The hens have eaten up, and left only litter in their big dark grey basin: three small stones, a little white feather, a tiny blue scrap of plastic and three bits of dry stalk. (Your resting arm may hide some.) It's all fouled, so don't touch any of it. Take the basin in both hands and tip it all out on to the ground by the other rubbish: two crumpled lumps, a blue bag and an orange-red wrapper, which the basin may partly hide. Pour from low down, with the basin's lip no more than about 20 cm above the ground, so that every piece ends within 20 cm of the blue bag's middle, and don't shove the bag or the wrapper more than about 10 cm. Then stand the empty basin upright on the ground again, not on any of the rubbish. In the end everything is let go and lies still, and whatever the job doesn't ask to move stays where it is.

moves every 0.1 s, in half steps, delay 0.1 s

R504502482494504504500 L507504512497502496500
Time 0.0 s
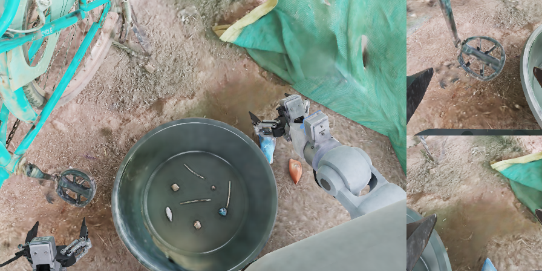C574 R536742343463559572587495549102e619683217 L420736273493554584600501507102e459657134

R507504466489506508500 L514508522494506493500
R511506439483512512494 L523510540492510489494
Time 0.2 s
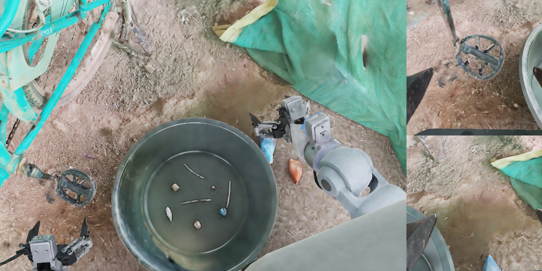C574 R537742341463560571588498547102e619683215 L421737274495556583600499506101e457658135

R514508423478516514494 L529516547490512489494
R512508408473516516493e516460448 L534516554490514489493
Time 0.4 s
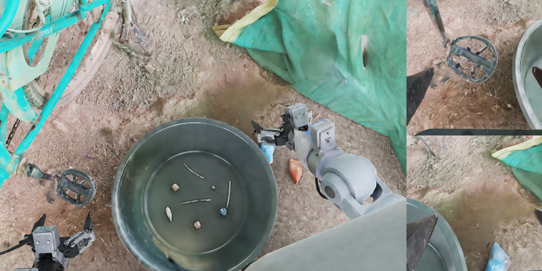C574 R538743334463563569590505543099e619680210 L424738278501559581600496502099e453660138

R515508408471518515500e527454457 L536520555488516488500
R510510403471516510495 L536520555487518490495
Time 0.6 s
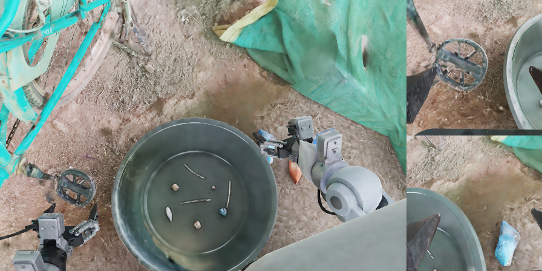C574 R539744325464568564592515536095e619676204 L428740284508562578600491497095e448663143

R506510399468516511500 L533520551486518491500
R507510406468518511495e506460459 L535522548486520491495
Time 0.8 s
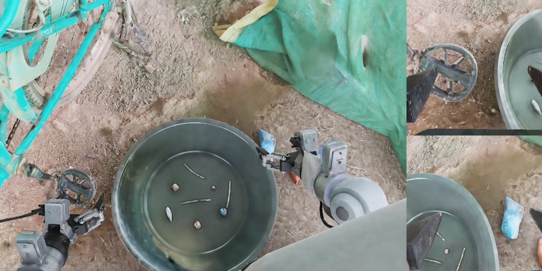C574 R540746315465573558593523528092e620672199 L432742289515565574599487492092e442667149

R509510411468518507500e516462472 L531522546488520492500e426510567
R504512413467514504495 L529524542489520495495e425502569
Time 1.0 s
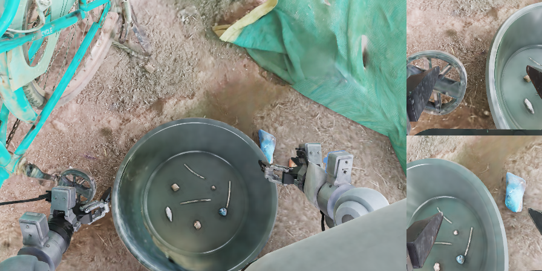C574 R541747306466579551594529518090e620669194 L436744294523568570597483485090e435669155

R498512415466514506500 L528526535487522498500
R500514425467516504495e489490481 L529526532487524498495
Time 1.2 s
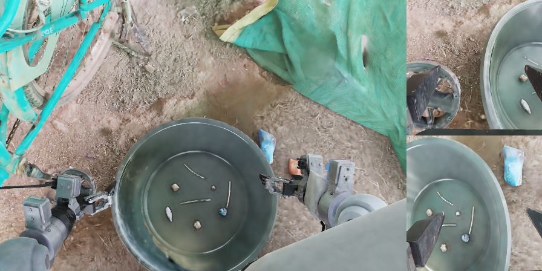C574 R541749296466584543594533510087e619667191 L439747298529570565596481478087e428669162

R500516429466516502500e495498496 L526526534489524499500
R496518438467512500495 L521528530491524500495
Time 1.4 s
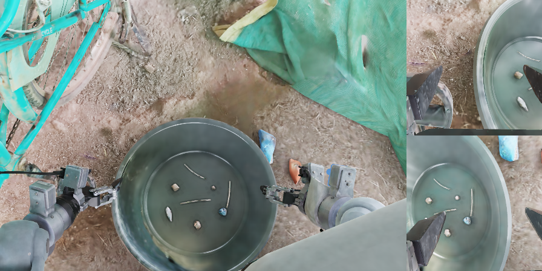C574 R542751289468589534594534499085e617666189 L443749301535573559593479471085e423671169

R493520446465512499500 L521528525490524502500e451492572
R494520462466512497495e503538541 L517528521491524505494e453488571
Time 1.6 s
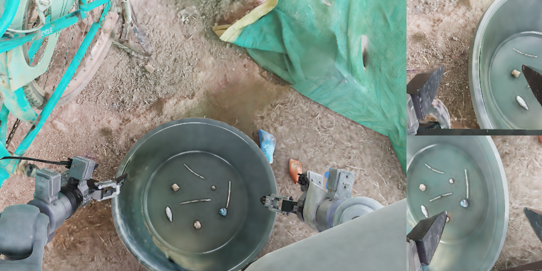C574 R541753281469592523594534490082e615667189 L446752304540575554590478463082e419671176

R495524469467508495500e498546550 L517528521493526506500
R494526480469508494495 L516526517494524504495
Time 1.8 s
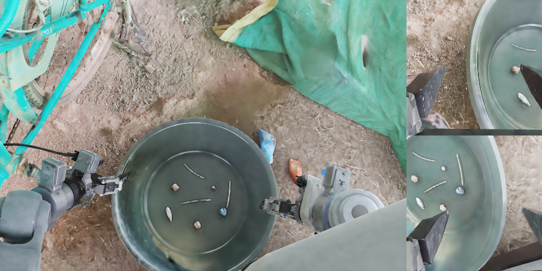C574 R541755277471595512593531482079e614671193 L448755306543577547587479455079e415670183

R493526486472508493500 L513522515496522505500
R494520495478506494495e507538561 L508518511497516505495
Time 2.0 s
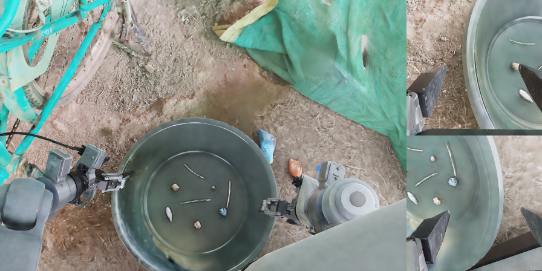C574 R540758274473596501594526476077e612676197 L450757307546578542583479448076e413671189

R496516503484504497500e535526570 L506514507498512504500e485492533
R503510504493500497500 L503508504497506501500e486490520
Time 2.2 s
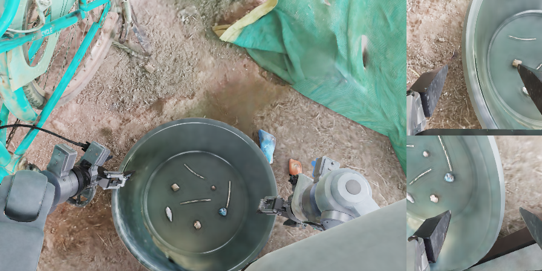C574 R539760274474596495593523472074e612680202 L451759308547579539580480444074e412671192

R499504502 L495502502
hold
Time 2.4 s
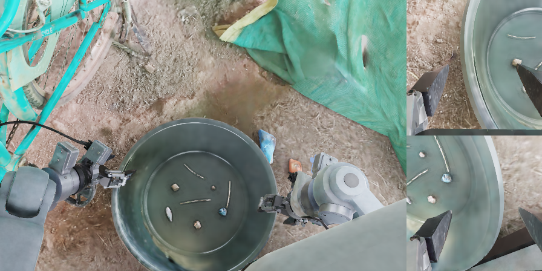C574 R539761274475597493593522472073e614681206 L451759309547580538580480443073e411670194

hold
hold
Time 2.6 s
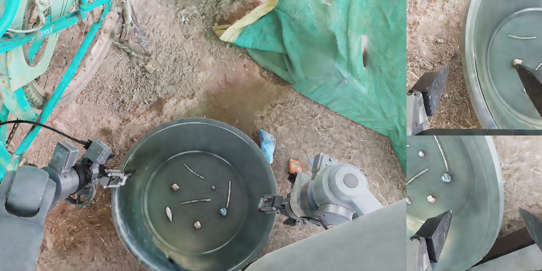C574 R539761274475597493593522472073e614681206 L451759309547580538580480443073e411670195

R494520499 L506518505
R487540498 L514534513
R486550493499500502490e529502538 L523544517500500500490
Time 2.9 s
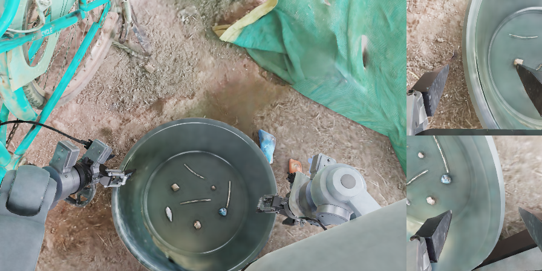C574 R539763274475597493593522472073e614682207 L452762309547580537580480443073e412671196

R486554493498500499490e540502550 L521546521502500501490
R493556492499498497476 L523546522500500500476
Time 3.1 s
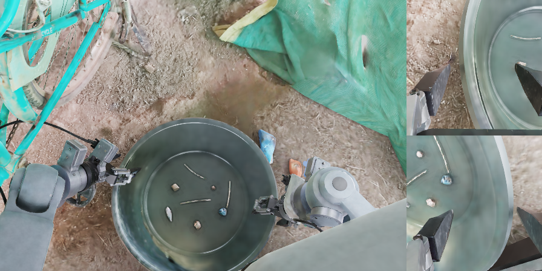C574 R537768274475597493593522471068e616682210 L454766311547580537580480443067e414674198

R484554492500498500481 L524546520500500500481
R491546491498500499484e520504538 L517536519500500500484
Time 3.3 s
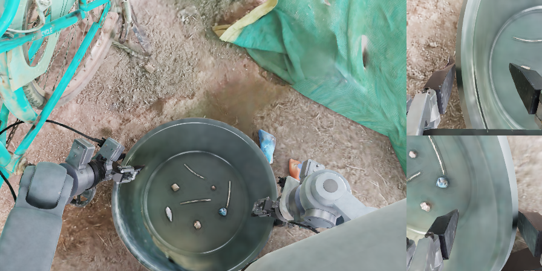C574 R535773274475597494593522472054e618683213 L457771313547580537579480443053e417677201

R492534494498500499493e527502546 L512530512500500500493e506508520
R500520500500498500460 L505514509502498501460e498500513
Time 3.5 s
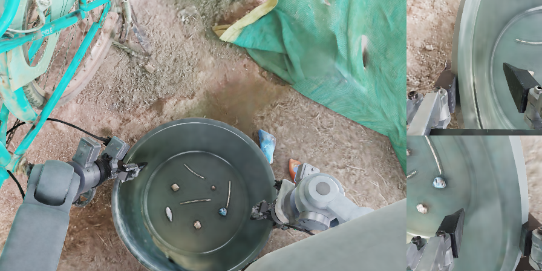C574 R534778273475597493593522471045e619683216 L459774315547580537579480443044e418678203

R497506496500498500460 L501506503500500500460
R503502499500500500469 L500500500500500500469
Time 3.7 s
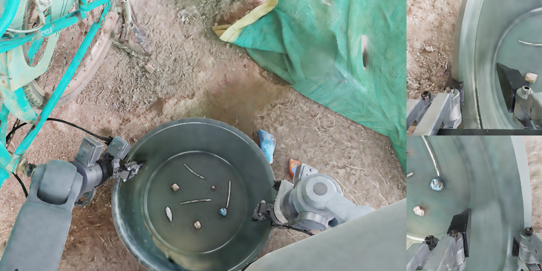C574 R534779273476597493593522472024e620683218 L458776315547580538580480443024e418678204

R495498502499500502485 L509498500501502498483
R496498500499500502485 L508498502501502498483
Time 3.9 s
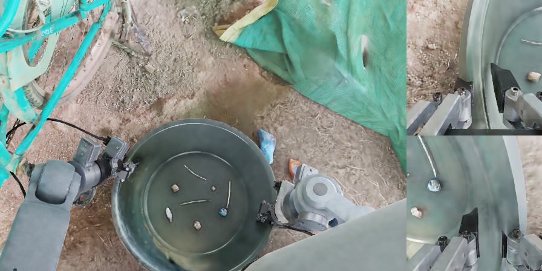C574 R535780273476597493594521472016e621683219 L458776315546580537580480443018e418678204

R496498500499500502485 L510498502501502498483
R496480500 L509480500
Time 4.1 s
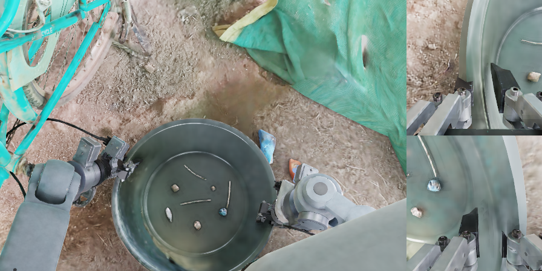C574 R535780273476597493594521472016e621683219 L458776315546580537580480443018e418678204

R496462500 L509462500
R494442504 L506438505
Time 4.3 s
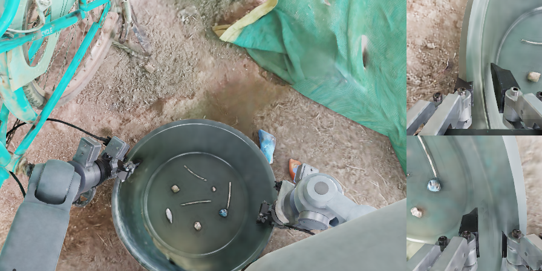C574 R535778272476597492594521472016e621683219 L458774314546581537580480443018e417677204

R495430506e532486522 L507426508
R495454506e528488524 L510450507
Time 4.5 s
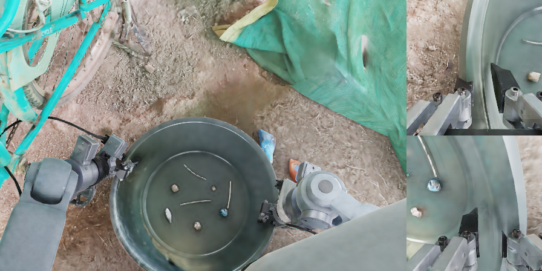C574 R535771272476597491593521471016e623682220 L458767315546581537580480443018e415675202

R495480506 L508478506
R493494501 L505494503
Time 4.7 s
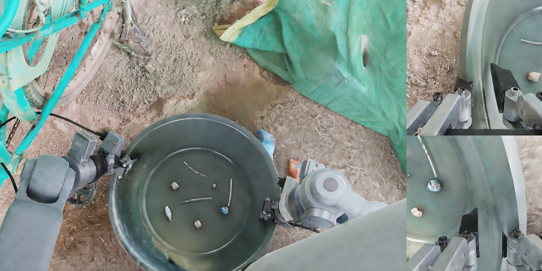C574 R535769273476597492593521471016e625681221 L458765315547580537580480443018e414675202

R493494501 L505494503
R493494501 L505494503
R493494501 L505494503
R493494501 L505494503
R493494501 L505494503
R493494501 L505494503
R493494501 L505494503
R493494501 L505494503
R493494501 L505494503
R493494501 L505494503
R497490512508500502490 L510478516506502501490
R500488522514502504490 L514464531513502502490
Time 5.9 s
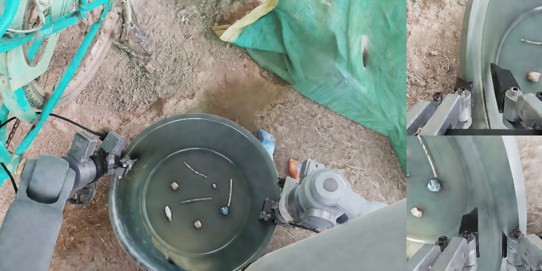C574 R535769273476597493594521472016e625680221 L458765315546580537580480443018e414675202

R504480537518504504490 L522444548519504502490
R509474546522504504490e529476496 L528432558523506502490
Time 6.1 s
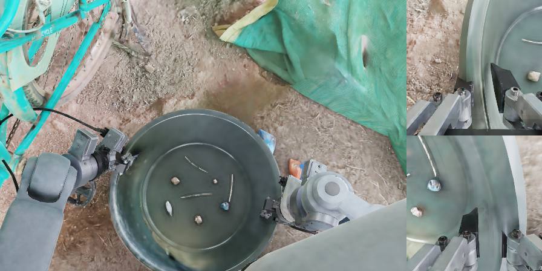C574 R536768275475597498593523472016e627679220 L459761318546579541580484442018e414675202

R514468555524506505490e530472497 L534420565528508502490
R516466559524506505490 L535418565528506502490e493494514
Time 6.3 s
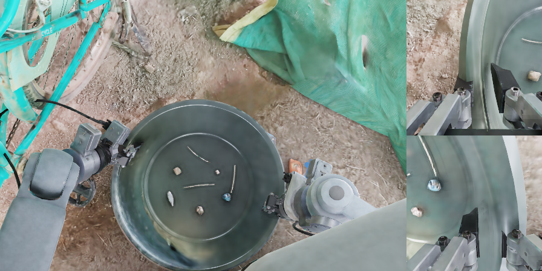C574 R537766280474596506592527473016e630677219 L461755324546576546579490439018e414675202

R516466561524504505490 L535418565526506501490e493496519
R517466561524504505490 L537418566526508501490
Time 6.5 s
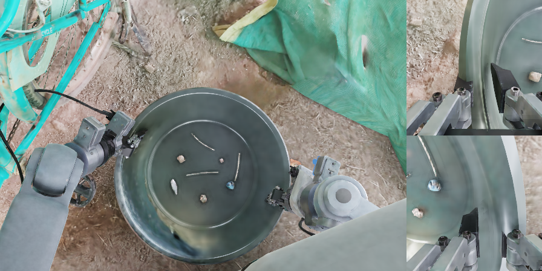C574 R540763286473595515592530473016e632674219 L464748330546572552578496437018e414674203

R520468565522504504490 L541422568526506501490
R523470568523506502490 L543422569526506501490
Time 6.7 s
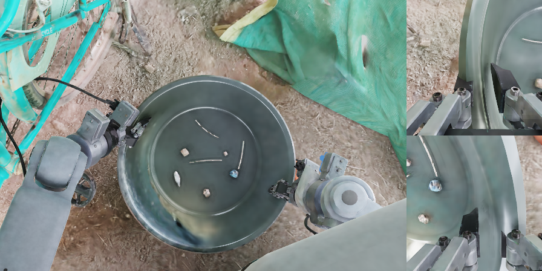C574 R542760292472593523591533475015e634672218 L468741336546568556576502436018e414675206

R526474576525506503490 L546424571527506499490
R529478578527504504490 L548426571529506500490
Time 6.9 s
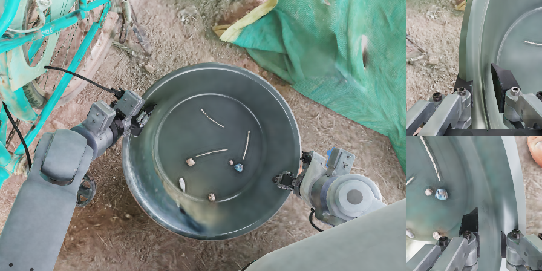C574 R544758299472591531590536476015e636670218 L471735342546564561575508435018e416676208

R534482582526504501490 L553432571529506500490
R534486582526506501490 L553436571527506499490
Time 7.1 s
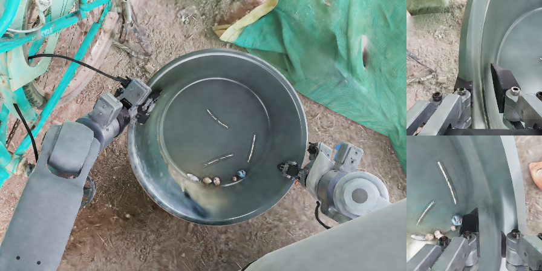C574 R548756307472587540589539478015e638668219 L475728349547558566574514435018e417678211

R536488588526506501490 L554440572527506499490
R539490591526504501490 L556444573529508500490
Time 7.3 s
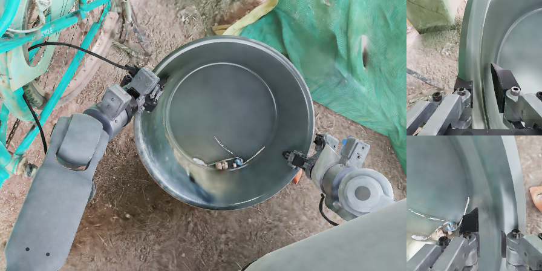C574 R551755316473583548589541480015e639667219 L480723356548552570573521435018e420680215

R540496592526504501490 L555452570529506500490
R540498594528504502490e490514506 L555454570527506499490
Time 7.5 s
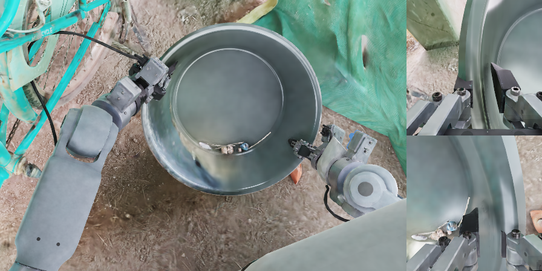C574 R556755324473578556588543482015e639667220 L485719363549546574571527436018e423681220

R540502592528504502490e486520507 L553460565528506498490
R540502594526504501490 L551464564528506498490
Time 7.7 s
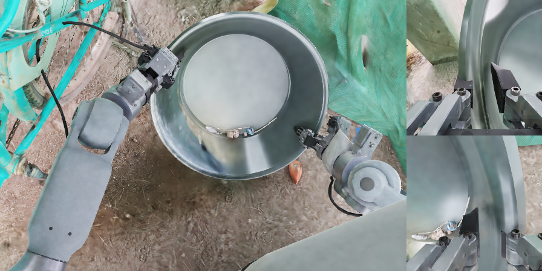C574 R560755333473573563588545485015e638669221 L490716369550539577570533437018e426683224

R541506595527504499490 L551470560528504498490
R541506595529506500490 L552470558529504498490
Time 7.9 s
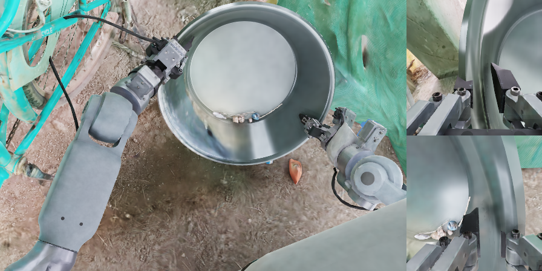C574 R564756342474566570588546489015e637671222 L495713375552532580569539439018e430684228

R540510592529506500490 L550474553529506498490
R540510592531504499490 L548476549529506498490
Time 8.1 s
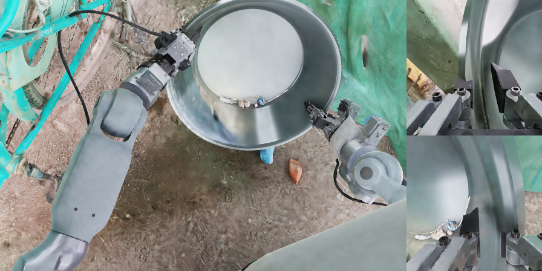C574 R569757353476557578588548492015e634674225 L501711382553521582568546444018e435686233

R535504585534504498490 L541474535532506498490
R531500579534506498490 L536470522535504497490
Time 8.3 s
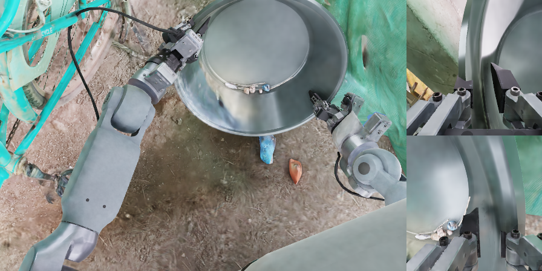C574 R573758361477547585588548497015e631678228 L505708386555511583567552448018e438687236

R516494554529504500490 L521472503529502498490
R507488537525502499490 L512472488525502499490
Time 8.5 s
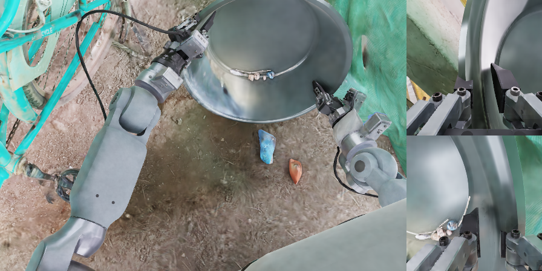C574 R575758365478540589588548500015e628681229 L507707386556504583567557452018e440687237

R501488525522500500490 L504476482521502497490
R498490523520500500490 L501482485519502498490
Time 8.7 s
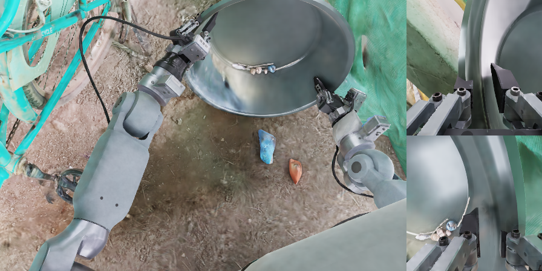C574 R575758367478533592588547503015e626683230 L508705385556498583567560456018e441688236

R500492520516500499490 L502486487516500499490
R500490520513500500490 L502486487514500498490
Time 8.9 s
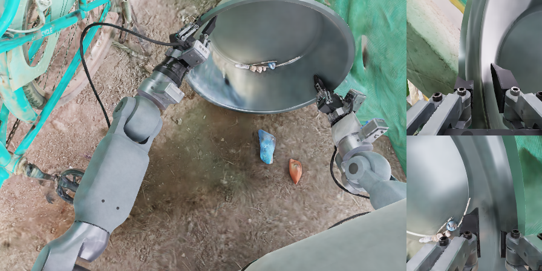C574 R575758369478528593588547506015e624684231 L507704383556493582567562460018e441689235

R500486520513502500490 L502482487512500497490e493496501
R498484519513502500490 L502480490514500498490e489494504
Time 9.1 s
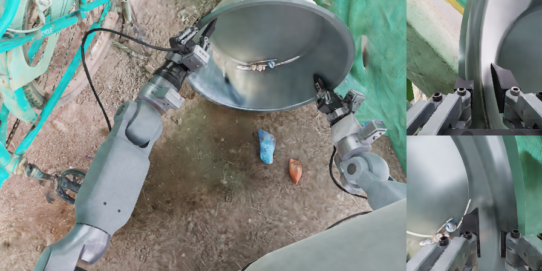C574 R575758369478525594588546508015e622686232 L507704381556490582567564462018e441689235

R498482519515500501490 L502478490516502499490
R499480521515500501490e471518504 L502478490514502498490
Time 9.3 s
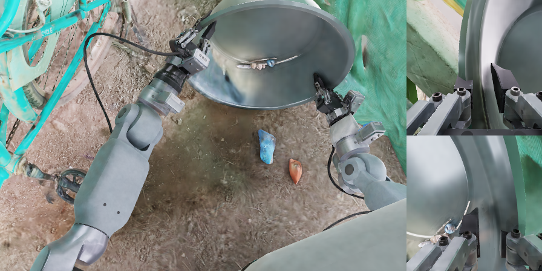C574 R576758370479521595588546510015e620687232 L507703380556486582567565465018e440688235

R498482519515500501490e468518502 L501478489514500498490
R500480520515502501490 L504478486514500498490
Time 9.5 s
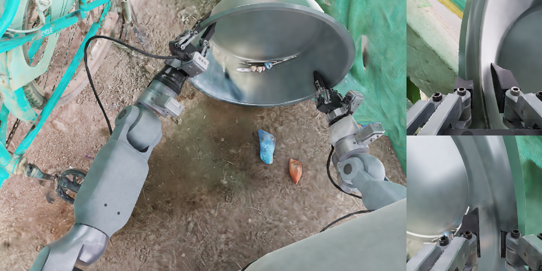C574 R575757371478517596588545512015e618688232 L507703379556483581567567468018e440688234

R501480521515500501490 L503480488513500495490
R499478521515500501490 L502480487515500496490
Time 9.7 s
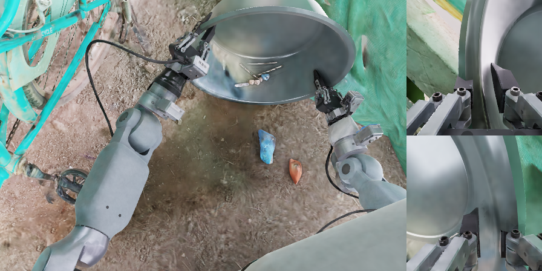C574 R575756372478513597588545514015e615690233 L507702377556479580567568471018e440689234

R500480520515502501490e465518508 L502482487514500498490e493492510
R498482519513502500490e460520505 L502484487512500497490e488490512
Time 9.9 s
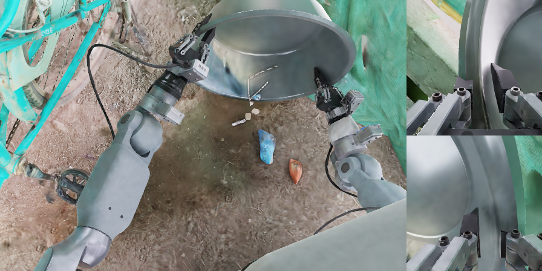C574 R576755373478508597588544516015e613691234 L507701376556475579568569474018e441689234

R499484515509502500490 L505486494509502500490
R502484514506500501490 L505486498
